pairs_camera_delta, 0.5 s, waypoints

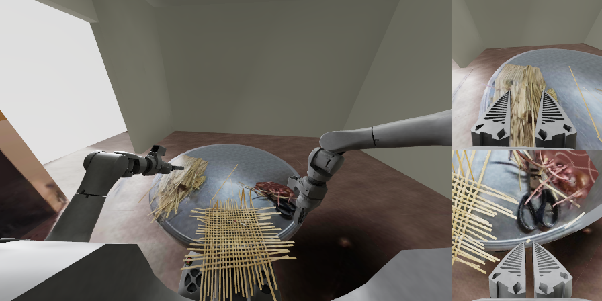R 341 330 603, -1 89 46, 89 -20 42, 19. L -297 99 770, 17 16 97, 98 11 -19, 80. Base. Camera 592, 1 -89 -46

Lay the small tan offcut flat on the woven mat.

R: position x=-5 y=+5 z=+9 rotation rx=-0.2 ry=+1.4 rz=+0.8 grip=+1 | L: position x=+0 y=+0 z=+0 rotation rx=+0.0 ry=-0.1 rz=+0.0 grip=+1 | base forward=+0 left=+0 turn_left=+0.0
